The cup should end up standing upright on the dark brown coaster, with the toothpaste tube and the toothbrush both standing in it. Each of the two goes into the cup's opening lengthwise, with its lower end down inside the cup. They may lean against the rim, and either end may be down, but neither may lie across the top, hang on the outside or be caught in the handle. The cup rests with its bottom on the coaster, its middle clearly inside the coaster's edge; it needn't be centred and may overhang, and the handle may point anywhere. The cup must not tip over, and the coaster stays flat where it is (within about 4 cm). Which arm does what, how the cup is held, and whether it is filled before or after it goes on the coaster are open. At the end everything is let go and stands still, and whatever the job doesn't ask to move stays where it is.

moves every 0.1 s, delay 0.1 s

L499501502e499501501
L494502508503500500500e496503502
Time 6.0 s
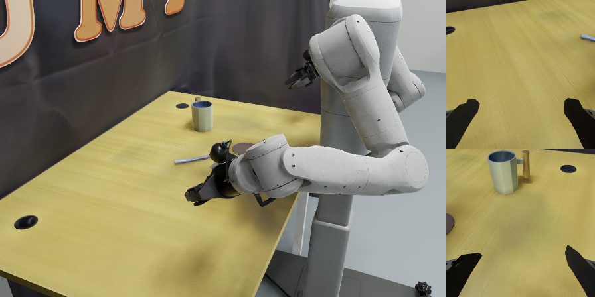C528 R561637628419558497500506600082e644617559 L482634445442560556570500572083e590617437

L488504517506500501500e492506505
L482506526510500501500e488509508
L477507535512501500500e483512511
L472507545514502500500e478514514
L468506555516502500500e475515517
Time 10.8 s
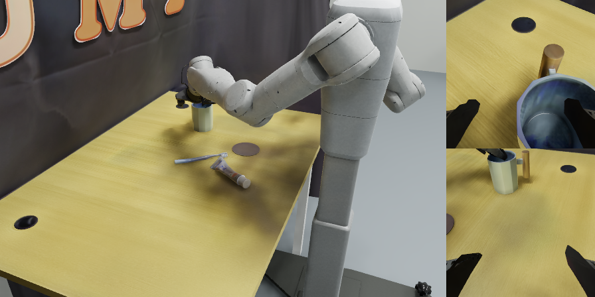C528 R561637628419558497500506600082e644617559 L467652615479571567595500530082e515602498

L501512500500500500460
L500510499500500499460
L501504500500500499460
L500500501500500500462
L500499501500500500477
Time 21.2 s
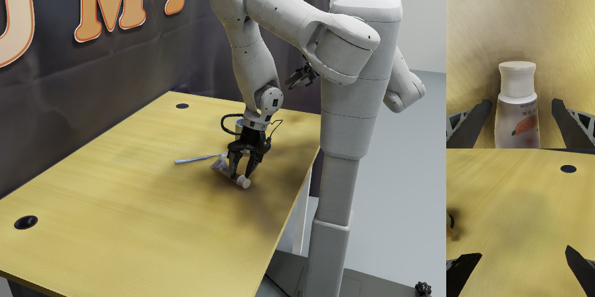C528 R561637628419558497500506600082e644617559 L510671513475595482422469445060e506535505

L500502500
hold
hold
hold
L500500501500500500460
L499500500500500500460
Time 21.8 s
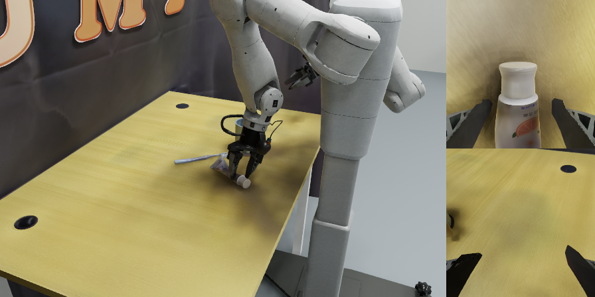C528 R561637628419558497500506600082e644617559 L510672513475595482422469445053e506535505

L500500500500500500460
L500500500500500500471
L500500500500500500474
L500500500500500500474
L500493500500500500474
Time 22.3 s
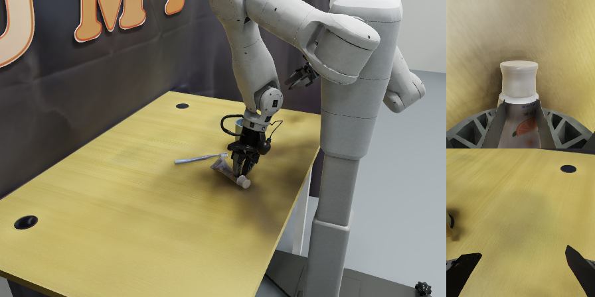C528 R561637628419558497500506600082e644617559 L510672513475595482422469445027e506534505

L500486500
L500474501500496497490
L500465501501493494490
L498462506502490490490
L498463508502487488490
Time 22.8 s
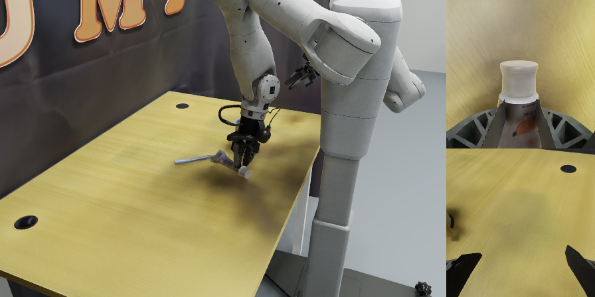C528 R561637628419558497500506600082e644617559 L512661513484597480423475441027e506526498

L496465515503486488490
L498467518503486487490
L499470522503486487490
L500473524502486487490
L500476525502486487490
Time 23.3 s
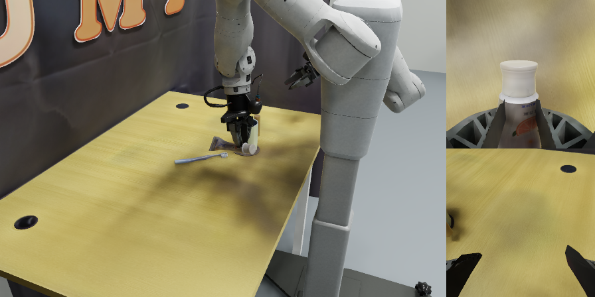C528 R561637628419558497500506600082e644617559 L513645519513597481436494424027e506518485

L500478525502486488490
L501480524502487487490
L502482524501487487490
L502483523501486487490
L502484523501487487490e490514497
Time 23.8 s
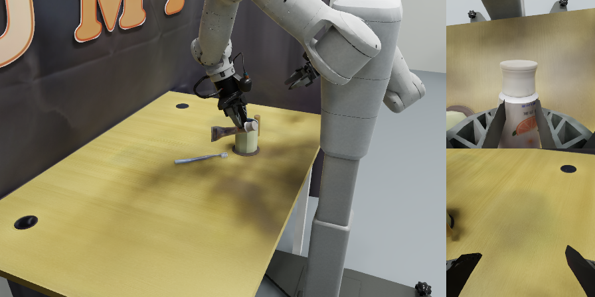C528 R561637628419558497500506600082e644617559 L515634532540591490457510410027e505519485

L502485522501487486490e487519494
L504485523502487485490
L503487522501487486490
L502487521501487486490e487521492
L503488519501487486490e485525486
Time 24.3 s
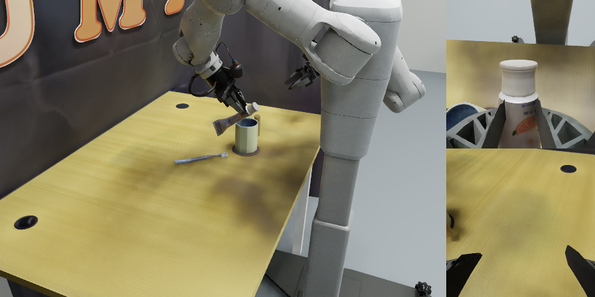C528 R561637628419558497500506600082e644617559 L517626543562578503482518403027e501526484

L504487521502486485490
L503487519501486485490
L503488519501486486490e490523487
L502489518501487486490e489525484
L503487518502487485490
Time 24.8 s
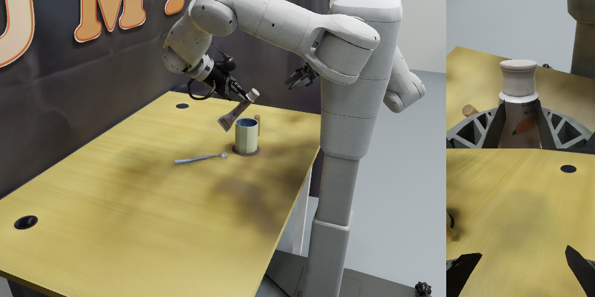C528 R561637628419558497500506600082e644617559 L518620553577560521511520403027e496536479

L503489517502486485490
L503489516501486485490
L502489515501487485490
L502489515501487486490
L502490514501486486490
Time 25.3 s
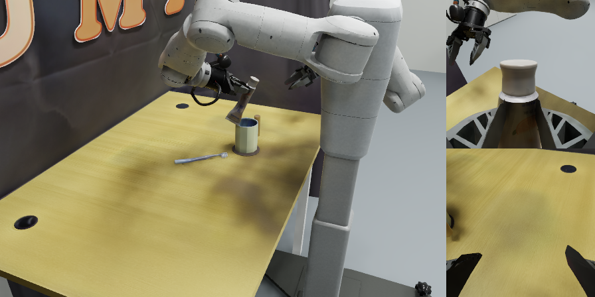C528 R561637628419558497500506600082e644617559 L519613562582537544542515410027e493545474

L503490513501487485490e497516485
L503491512501487485490e497517484
L503491512502487485490
L503492509501487485490
L502493508501487485490
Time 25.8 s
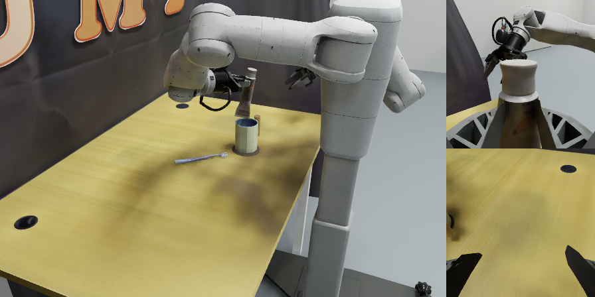C528 R561637628419558497500506600082e644617559 L520609568577517562562505422027e492551468

L501495505501489487490
L501497503501491490490
L501497501501495495490
L502498500
L500499500
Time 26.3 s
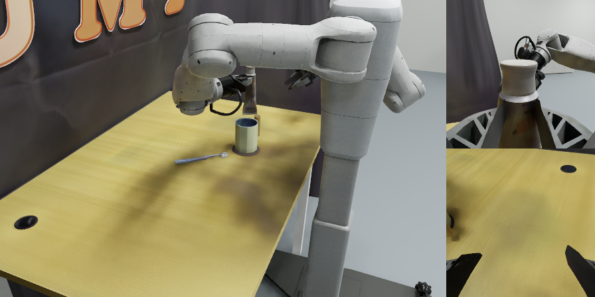C528 R561637628419558497500506600082e644617559 L521607571568505573573495432027e491555463

hold
hold
L499505501e500506502
L495522502e499519508
L492544504e501535516
L495561504e504548520
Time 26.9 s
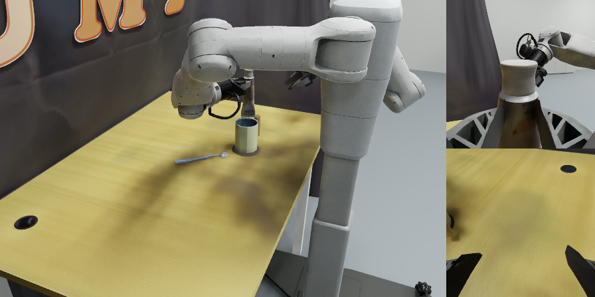C528 R561637628419558497500506600082e644617559 L519613571568504573573496432027e492560465

L500566502e508552519
L504559499e510547516
L505540499e508532510
L504517500e504514505
L502503501
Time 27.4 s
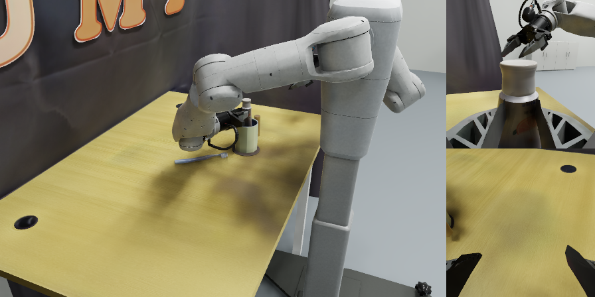C528 R561637628419558497500506600082e644617559 L519638571568505573573495432027e494579472

hold
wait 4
L500500500500500500522
L499500500500500500522
L499499500500500500518
hold
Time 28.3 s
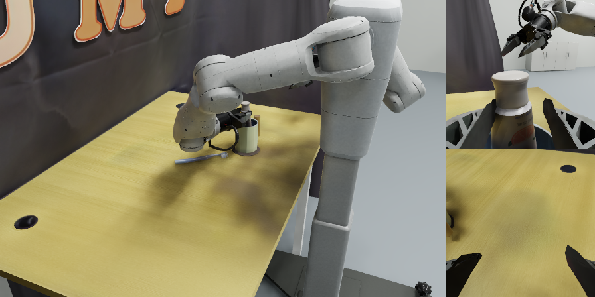C528 R561637628419558497500506600082e644617559 L519638571568504573573495432046e495579472

L498495497
L495492494
L484477484e496489477
L476464476e495480468
L469457472
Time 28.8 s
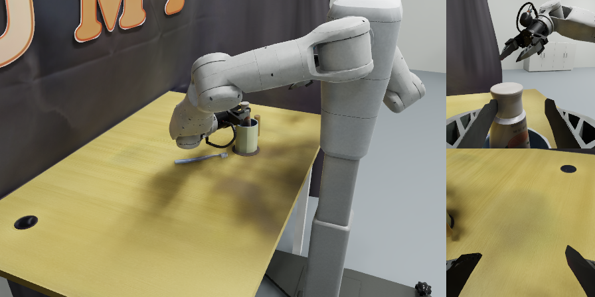C528 R561637628419558497500506600082e644617559 L514630566569504573573494432047e494575466

L471457472
L482474483
L492490494
hold
hold
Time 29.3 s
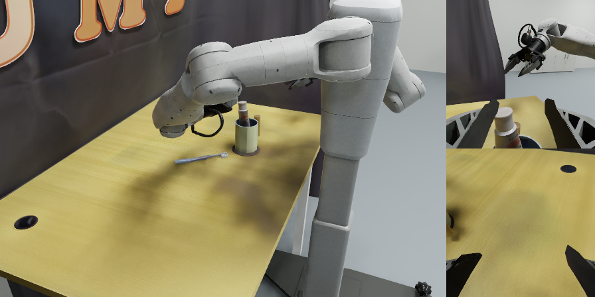C528 R561637628419558497500506600082e644617559 L507619559568504573573495432047e493568458

hold
L500506500498501501500e500500503
L500523499494504507500e498499512
L499547497489508515500e497498523
L493563494484511522500e497498533
L483572490481515528500e499496541
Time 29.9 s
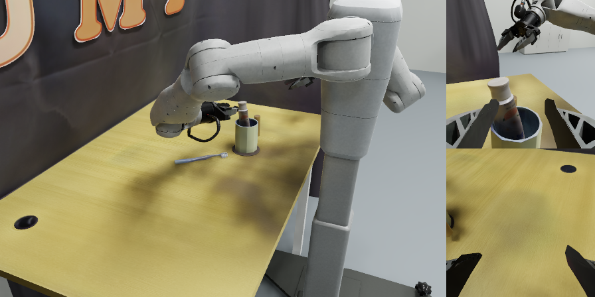C528 R561637628419558497500506600082e644617559 L506632557572522566568497427047e492567463

L470571485480517532500e501495546
L457564483480518535500e504494548
L445551483481518536500e507493546
L438533487483517534500e509493543
L440517492486515530500e510494537
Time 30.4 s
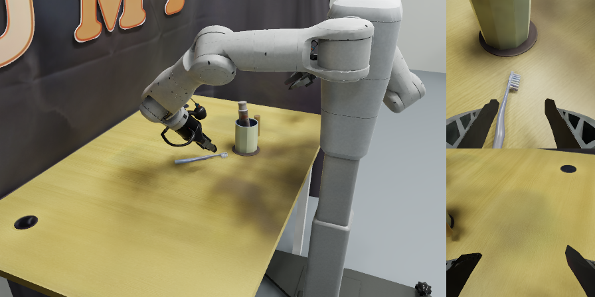C528 R561637628419558497500506600082e644617559 L483666547551582524540501409047e494565485

L450506497490512524500e509495528
L468500500494508515500e506497517
L486499501498503506500e503498507
L497500500
hold
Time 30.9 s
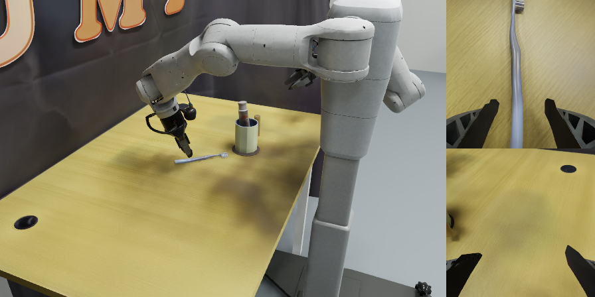C528 R561637628419558497500506600082e644617559 L469667546533594510530500404047e497564495

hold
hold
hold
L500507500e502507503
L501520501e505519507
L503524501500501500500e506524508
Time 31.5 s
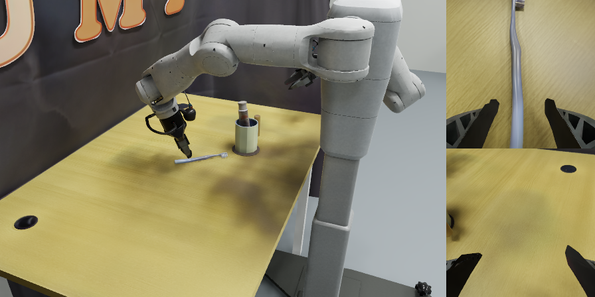C528 R561637628419558497500506600082e644617559 L469668546532594510530500404047e497564495

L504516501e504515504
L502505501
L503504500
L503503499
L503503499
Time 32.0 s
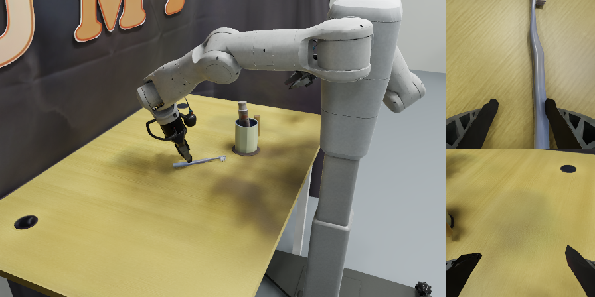C528 R561637628419558497500506600082e644617559 L469673547532594510529501404048e498569496

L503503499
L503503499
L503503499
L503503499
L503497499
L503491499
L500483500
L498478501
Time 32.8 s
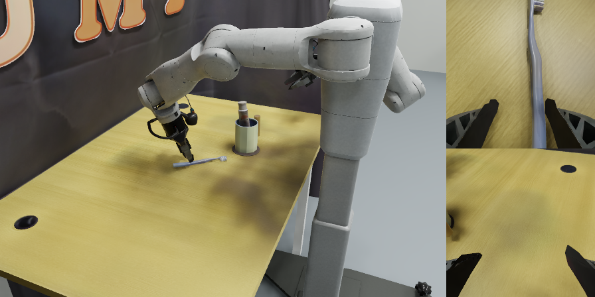C528 R561637628419558497500506600082e644617559 L470670546533594510529500404048e497566496

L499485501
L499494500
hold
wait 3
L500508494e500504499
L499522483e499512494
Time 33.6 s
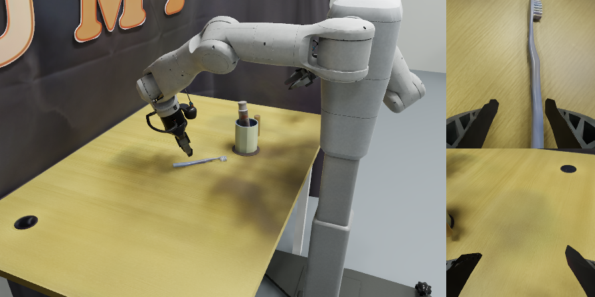C528 R561637628419558497500506600082e644617559 L469666547533594510529501404048e496562494

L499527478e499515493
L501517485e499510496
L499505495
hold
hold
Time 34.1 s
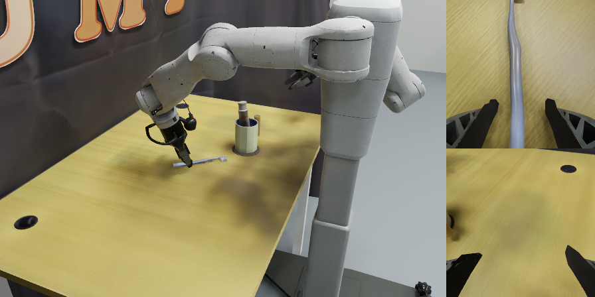C528 R561637628419558497500506600082e644617559 L469673541533594510529500404048e496566492

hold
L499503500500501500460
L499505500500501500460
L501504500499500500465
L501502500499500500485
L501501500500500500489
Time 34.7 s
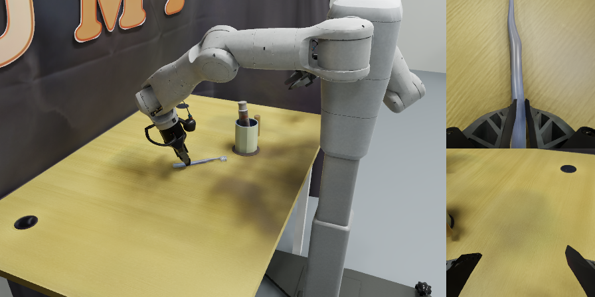C528 R561637628419558497500506600082e644617559 L469674541533594510529500404012e496567493

L501501500500500500489
L501493500500500500489
L501485500
L499470501503504503490
L499460502506507506490
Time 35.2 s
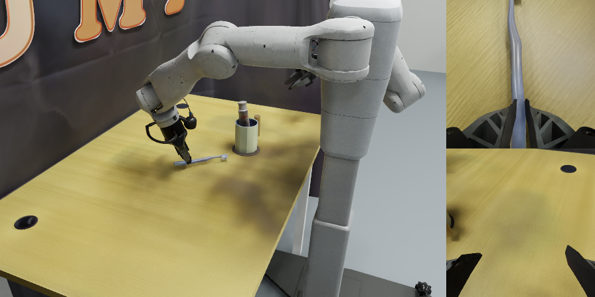C528 R561637628419558497500506600082e644617559 L470670541532594510526501404012e496560490

L500455502508510509490
L502456503510512511490
L509459505511513512490
L513461507511513512490
L518465509511513511490
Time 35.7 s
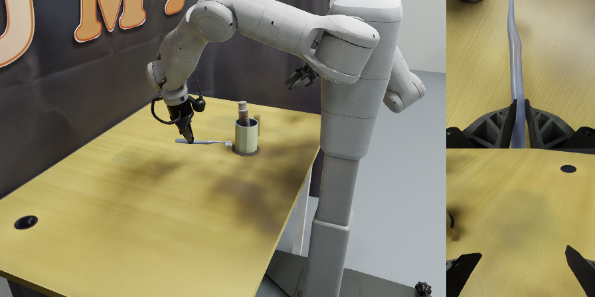C528 R561637628419558497500506600082e644617559 L473652543519596520506519402012e496538482

L520468510511513511490
L523471511511514511490
L523472512511514511490
L524475512511514511490
L524476511511513511490
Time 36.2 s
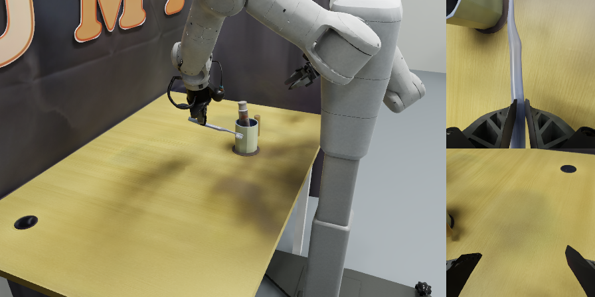C528 R561637628419558497500506600082e644617559 L483639548506593535477535409012e501523472

L525478511511513510490
L524478511511514510490
L523480511511514511490
L523481511511513511490
L523482510511513510490
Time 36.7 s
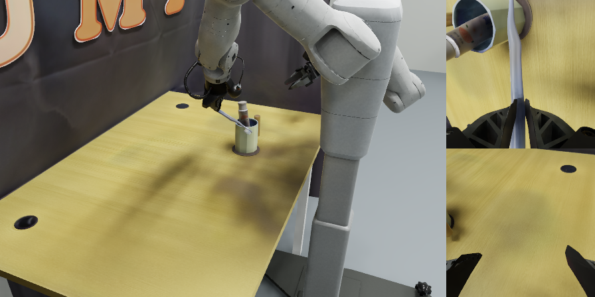C528 R561637628419558497500506600082e644617559 L495628554498584554446544428011e505516464

L522482509511514511490
L521483508510514511490
L521485508510513510490
L519485508511513510490
L519486507510514510490
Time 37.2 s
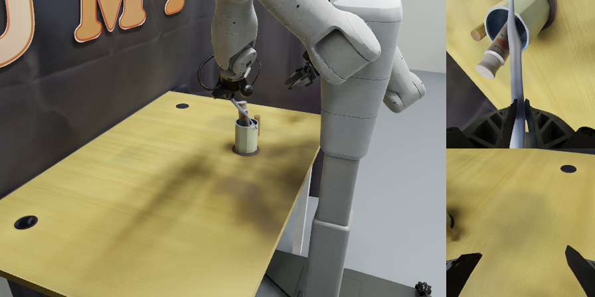C528 R561637628419558497500506600082e644617559 L505621559497573568425543451011e507514461

L518487507510513511490
L518487507511513511490
L519489505510514510490
L517490505510513510490
L516490506510513511490
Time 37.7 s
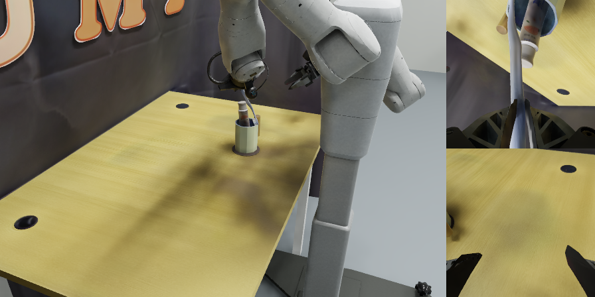C528 R561637628419558497500506600082e644617559 L513614563502558581408533479011e507513460

L516492505509514511490
L515492504509514510490
L514493504510513510490
L511494504510513511490
L509496503509513511490
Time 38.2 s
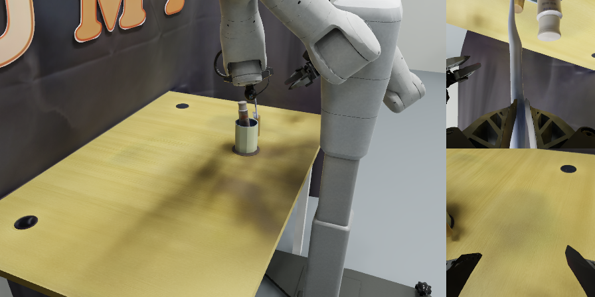C528 R561637628419558497500506600082e644617559 L521608566513543589401515507011e507514463

L505498502508510509490
L504500501506508507490
L502501500503505504490
hold
hold
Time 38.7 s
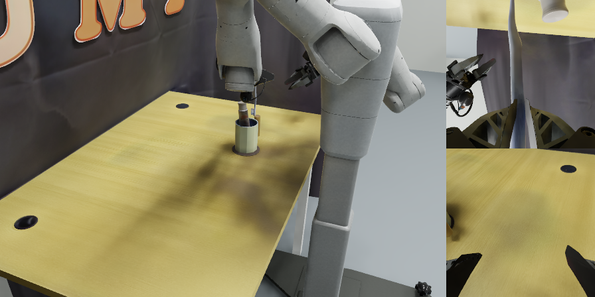C528 R561637628419558497500506600082e644617559 L523607567521535591403501523011e505516467

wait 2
L498506501e496506502
L494523502e486521507
L491543503e476539512
L493559501e472554514
L499565498e475560513
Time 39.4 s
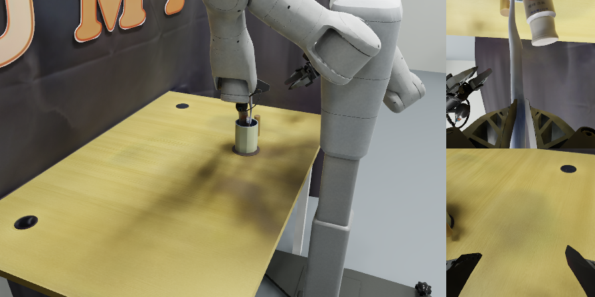C528 R561637628419558497500506600082e644617559 L520621568521535591403499523011e499526470

L504560496e482556510
L507541496e490539506
L505518498e496518502
L502503500
hold
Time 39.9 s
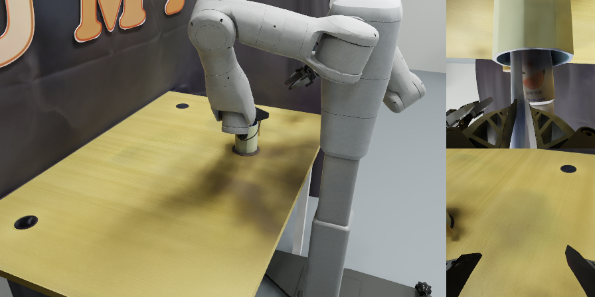C528 R561637628419558497500506600082e644617559 L521638566522536591403501523011e493543473

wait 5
L499500501500500500518
L499500501500500500518
L500500500500499500514
Le498506489
L501496495e499502483
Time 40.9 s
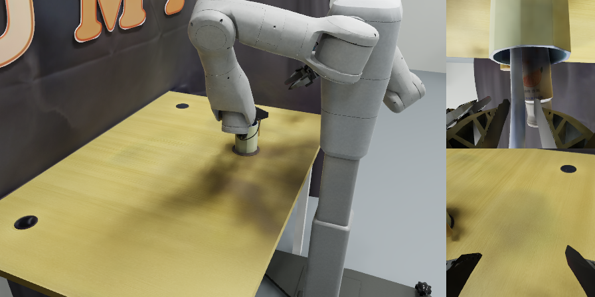C528 R561637628419558497500506600082e644617559 L521638567521536591403500523028e493542471

L498491492
L495477479
L491465468
L487458463
L487457464e525464444
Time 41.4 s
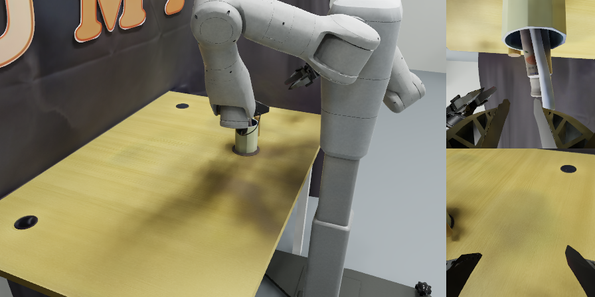C528 R561637628419558497500506600082e644617559 L520628557522535591403502523028e495536460

L490473479e517480463
L493488495
hold
hold
hold
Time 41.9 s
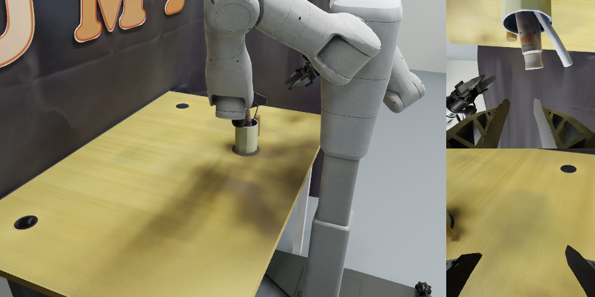C528 R561637628419558497500506600082e644617559 L517619550521535591402501522028e501528448

hold
hold
hold
hold
hold
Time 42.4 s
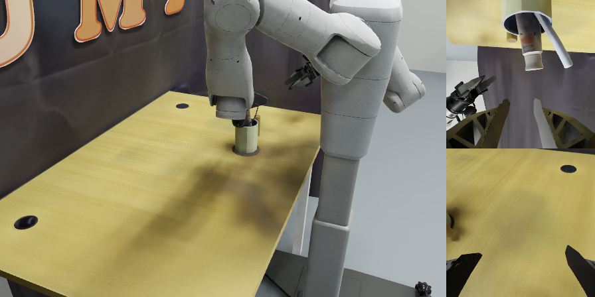C528 R561637628419558497500506600082e644617559 L517619550521535591402501522028e501528448

hold
hold
hold
hold
hold
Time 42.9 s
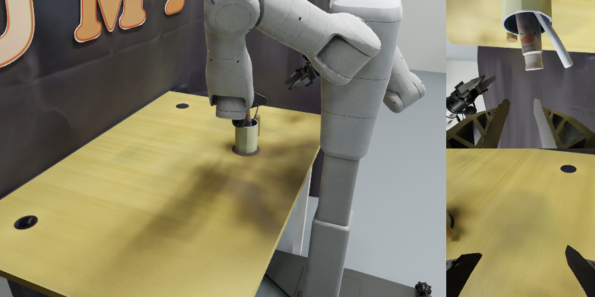C528 R561637628419558497500506600082e644617559 L517619550521535591402501522028e501528448

hold
hold
hold
hold
hold
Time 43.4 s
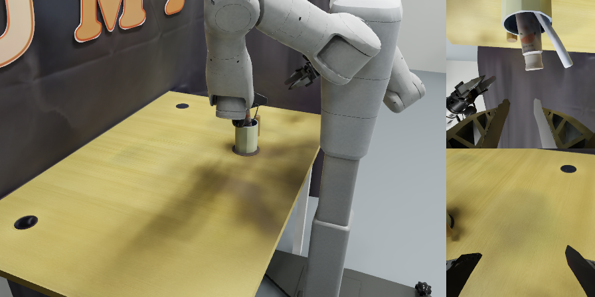C528 R561637628419558497500506600082e644617559 L517619550521535591402501522028e501528448

done
